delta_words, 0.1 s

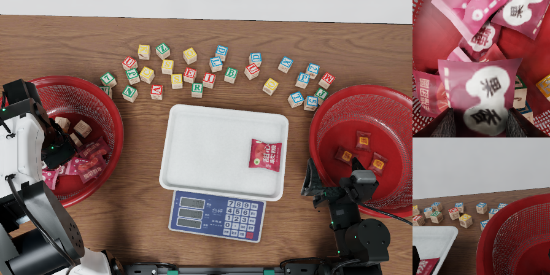R 305 727 215, -6 7 100, 99 9 6, 100. L -314 821 264, -3 100 8, -62 -8 78, 38. Camera 913, 4 94 35, 100 -4 0

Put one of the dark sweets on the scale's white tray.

R right 0 tipaway 0 L right 1 up 55 away 17 tipaway 3 cw 24 tipleft 1 close 3
